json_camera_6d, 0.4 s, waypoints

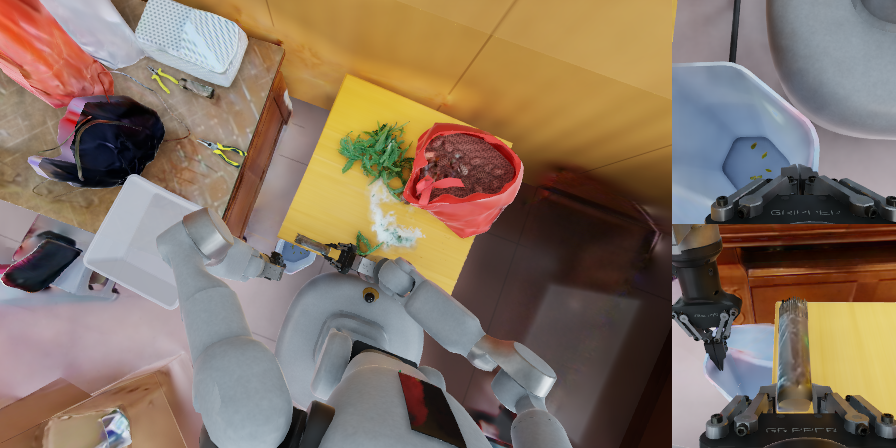R -34 81 1213, -66 -21 72, 37 -92 7, 29. L -178 150 1348, 27 14 95, -35 94 -4, 2. Camera 1271, 0 -7 -100
{"right": {"position": [-0.034, 0.081, 1.213], "rotation": [-0.653, -0.319, -0.687, 0.374, -0.924, 0.074], "gripper": 0.029}, "left": {"position": [-0.178, 0.150, 1.348], "rotation": [0.899, 0.318, -0.301, -0.346, 0.937, -0.043], "gripper": 0.002}}

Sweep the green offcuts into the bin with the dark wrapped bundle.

{"right": {"position": [-0.007, 0.035, 1.230], "rotation": [-0.637, -0.354, -0.685, 0.430, -0.901, 0.066], "gripper": 0.000}, "left": {"position": [-0.199, 0.183, 1.344], "rotation": [0.899, 0.320, -0.299, -0.349, 0.936, -0.051], "gripper": 0.000}}
